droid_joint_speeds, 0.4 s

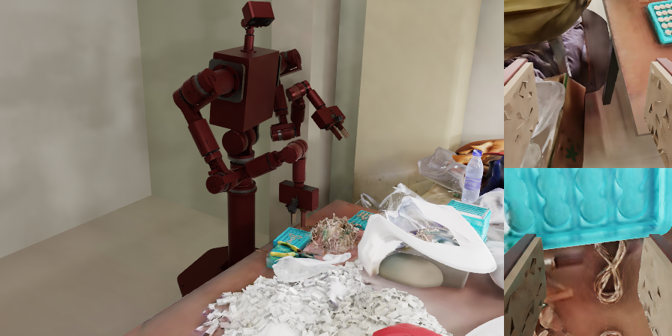R joints 130 -82 -91 -86 8 119 102, 415 -336 57, 2 0 -100, -98 21 -2, 32. L joints 63 105 -37 -121 20 103 -25, 422 137 260, 72 -26 -64, -34 -94 0, 37. Base. Head -34 57. Camera 1006 -1875 863, -42 84 -34, 89 45 0

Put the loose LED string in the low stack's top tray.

[-0.04, -0.08, -0.10, 0.04, -0.02, -0.04, 0.17, 0.57, 0.00, 0.00, 0.00, 0.00, 0.00, 0.00, 0.00, 0.51, 0.000, 0.000, 0.000, 0.00, 0.00]
